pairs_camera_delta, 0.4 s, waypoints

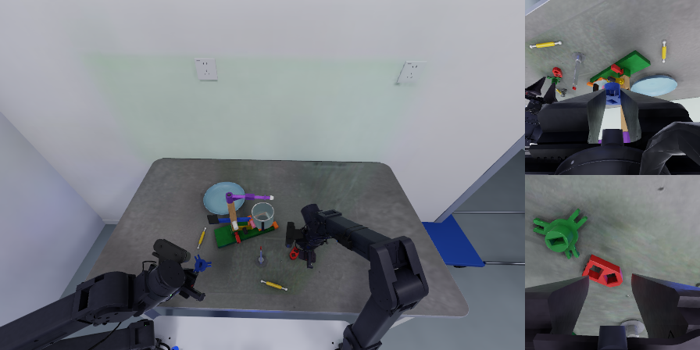R 151 296 826, -21 65 73, -13 72 -68, 42. L -196 278 610, 30 14 95, -89 -32 32, 14. Camera 849, 0 -70 -71

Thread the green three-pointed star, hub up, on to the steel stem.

R: position x=+20 y=-21 z=+19 rotation rx=-0.4 ry=-4.7 rz=-6.7 | L: rotation rx=+0.1 ry=+0.0 rz=-0.1 grip=-14
